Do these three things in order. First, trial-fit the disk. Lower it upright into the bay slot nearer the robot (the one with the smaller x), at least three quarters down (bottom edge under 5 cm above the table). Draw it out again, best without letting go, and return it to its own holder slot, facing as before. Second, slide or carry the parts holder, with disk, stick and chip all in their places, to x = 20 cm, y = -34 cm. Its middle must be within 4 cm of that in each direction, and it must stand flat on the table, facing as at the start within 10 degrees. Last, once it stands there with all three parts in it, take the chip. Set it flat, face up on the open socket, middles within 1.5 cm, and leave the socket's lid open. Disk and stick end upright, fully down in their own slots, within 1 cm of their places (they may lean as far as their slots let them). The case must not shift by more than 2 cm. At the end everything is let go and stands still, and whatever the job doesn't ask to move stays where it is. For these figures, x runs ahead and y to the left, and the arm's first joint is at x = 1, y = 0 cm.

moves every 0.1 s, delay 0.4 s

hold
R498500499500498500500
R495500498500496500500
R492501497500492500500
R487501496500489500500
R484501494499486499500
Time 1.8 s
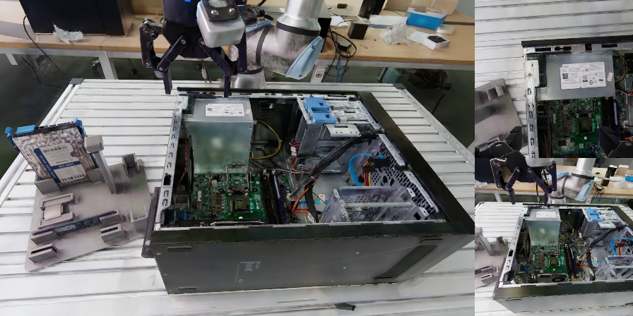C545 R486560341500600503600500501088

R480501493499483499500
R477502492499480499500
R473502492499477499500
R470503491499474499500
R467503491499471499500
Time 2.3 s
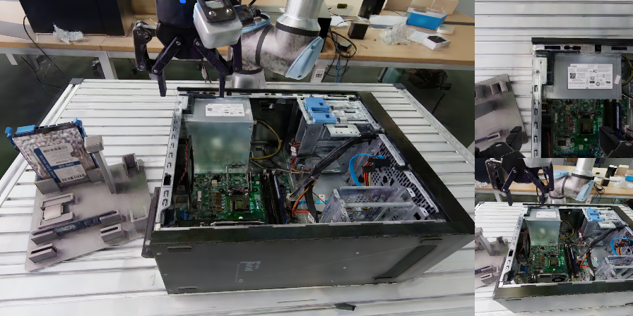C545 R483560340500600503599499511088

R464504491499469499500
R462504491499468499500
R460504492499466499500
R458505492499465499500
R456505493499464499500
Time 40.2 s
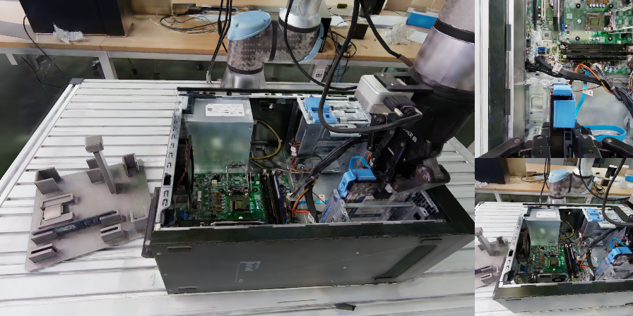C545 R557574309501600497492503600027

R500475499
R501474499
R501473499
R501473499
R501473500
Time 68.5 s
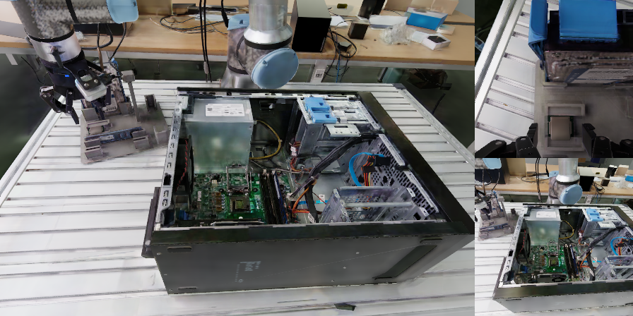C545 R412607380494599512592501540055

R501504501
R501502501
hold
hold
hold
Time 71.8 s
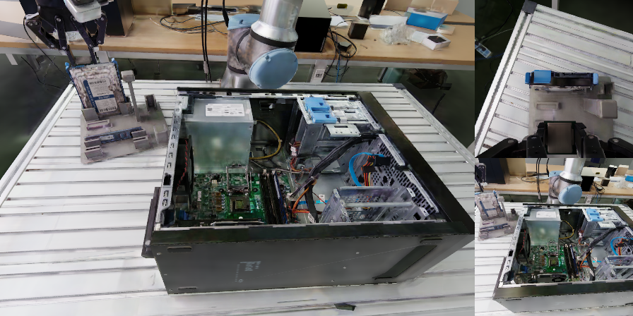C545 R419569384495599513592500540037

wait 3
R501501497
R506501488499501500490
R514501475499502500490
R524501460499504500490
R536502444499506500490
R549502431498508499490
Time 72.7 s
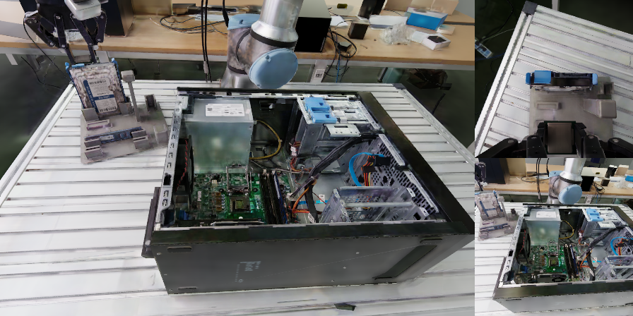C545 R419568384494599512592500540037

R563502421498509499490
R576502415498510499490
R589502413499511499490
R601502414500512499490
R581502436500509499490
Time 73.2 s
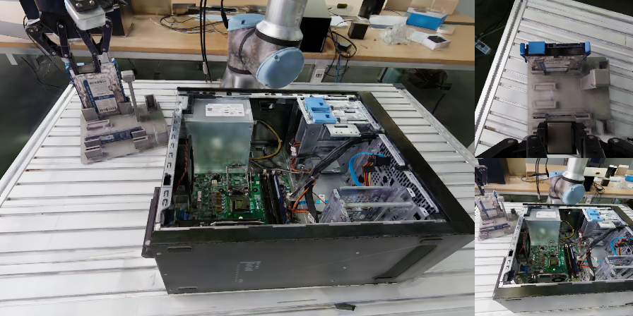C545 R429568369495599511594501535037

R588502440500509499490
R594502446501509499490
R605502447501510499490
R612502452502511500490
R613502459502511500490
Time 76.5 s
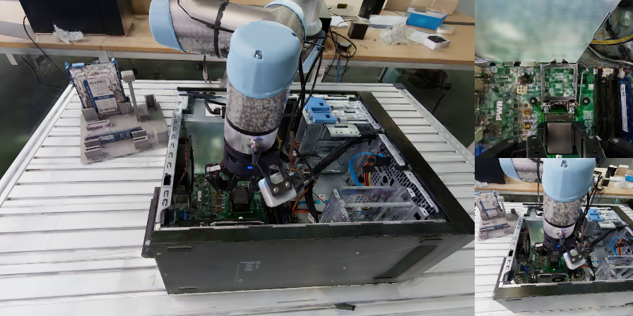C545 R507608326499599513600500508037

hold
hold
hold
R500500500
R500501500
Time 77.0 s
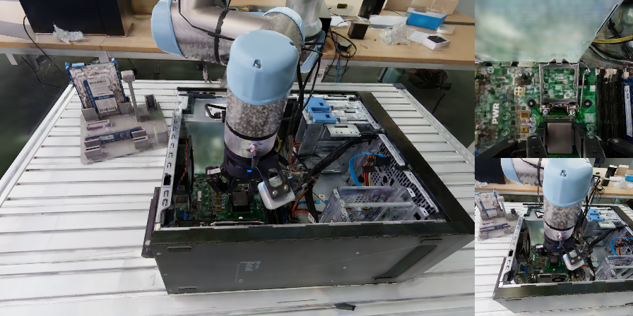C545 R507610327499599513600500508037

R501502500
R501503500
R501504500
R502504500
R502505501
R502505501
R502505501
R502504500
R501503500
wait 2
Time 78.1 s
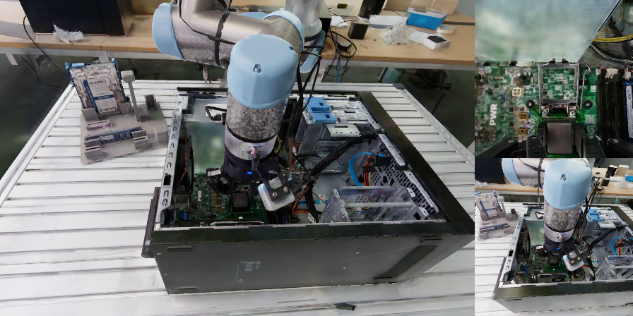C545 R507611327499599513600500508037

hold
hold
R501500500500500500514
R501499500500500500512
R501499500500500500512
R500499500500500500512
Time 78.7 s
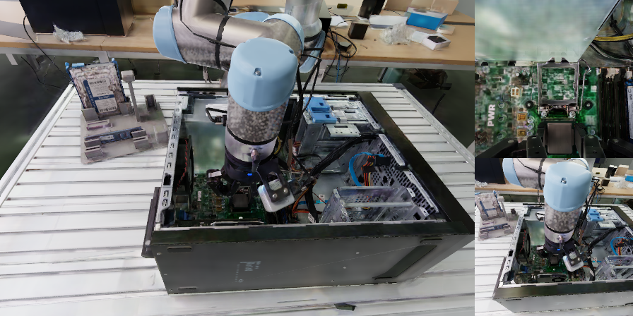C545 R507612327499599513600500508037

R500499500500500500511
hold
hold
hold
R499492498
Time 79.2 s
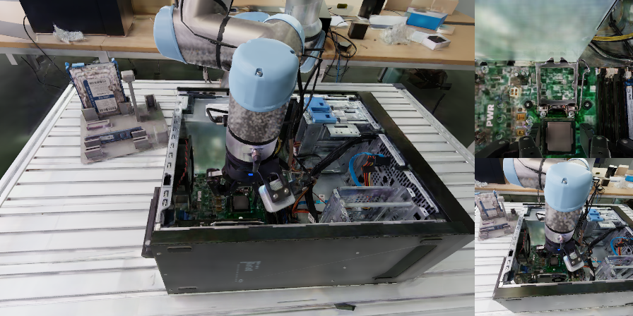C545 R508612327499599513600500508049

R498471495
R497443492
R498415493
R499396497
R501392503
R502408506
R502435507
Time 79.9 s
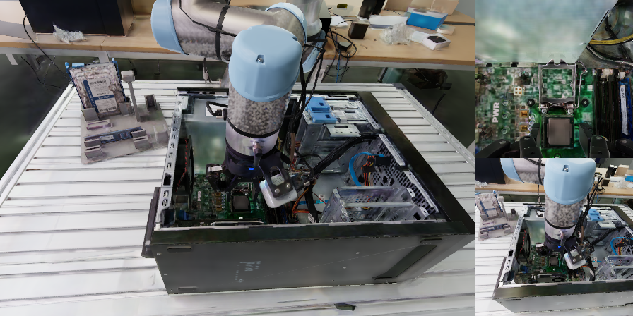C545 R507606326499599513600500508049

R501460505
R500479503
R500490501
R499495500
R499498500
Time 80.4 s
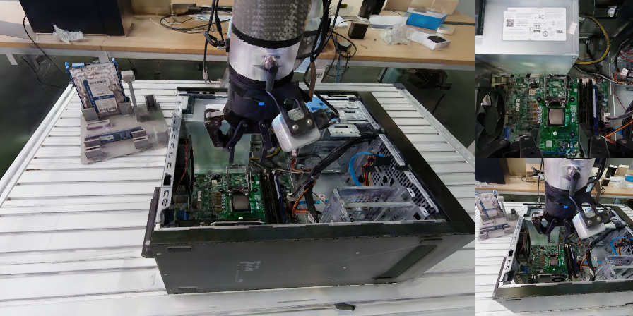C545 R508577327499599513600500508049

hold
hold
hold
hold
hold
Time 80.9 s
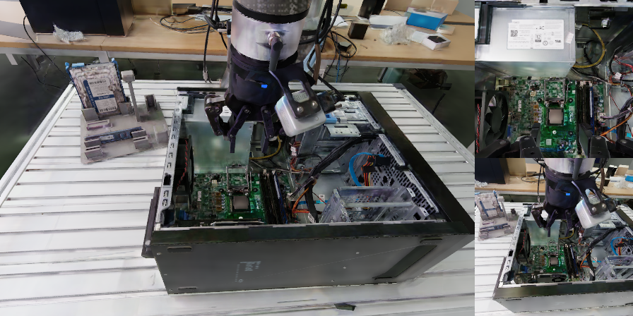C545 R508574327499599513600500508049

hold
hold
hold
hold
hold
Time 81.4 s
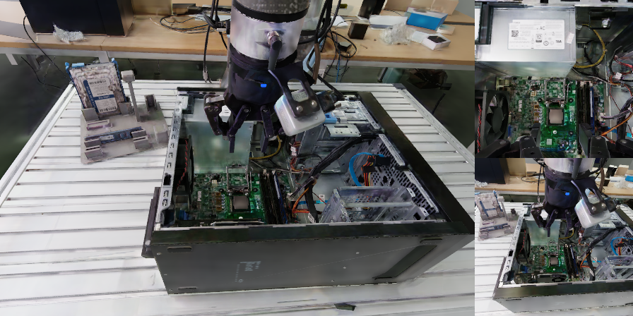C545 R507574327499599513600500508049

hold
hold
hold
hold
hold
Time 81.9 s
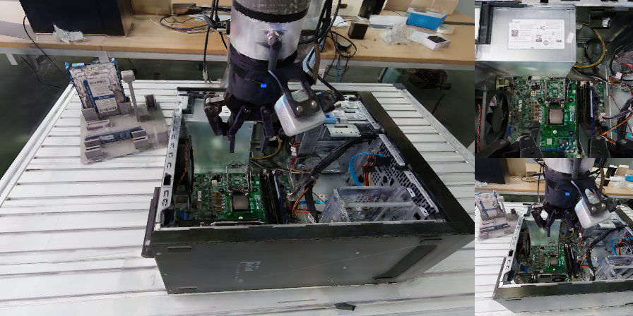C545 R507574327499599513600500508049

done
